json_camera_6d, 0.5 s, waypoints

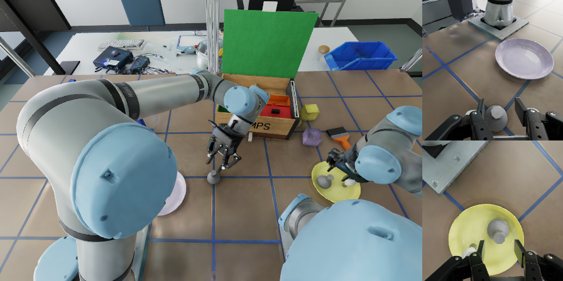R 461 121 678, 2 55 83, -70 -58 40, 50. L 10 97 704, -48 81 33, -70 -58 41, 50. Camera 750, -2 -55 -83
{"right": {"position": [0.461, 0.121, 0.678], "rotation": [-0.710, 0.595, -0.376, -0.704, -0.585, 0.403], "gripper": 0.050}, "left": {"position": [0.010, 0.097, 0.704], "rotation": [-0.525, 0.034, -0.851, -0.702, -0.582, 0.410], "gripper": 0.050}}

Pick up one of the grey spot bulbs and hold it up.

{"right": {"position": [0.461, 0.122, 0.678], "rotation": [-0.711, 0.595, -0.375, -0.703, -0.586, 0.404], "gripper": 0.050}, "left": {"position": [0.007, 0.100, 0.701], "rotation": [-0.520, 0.029, -0.854, -0.701, -0.585, 0.407], "gripper": 0.050}}
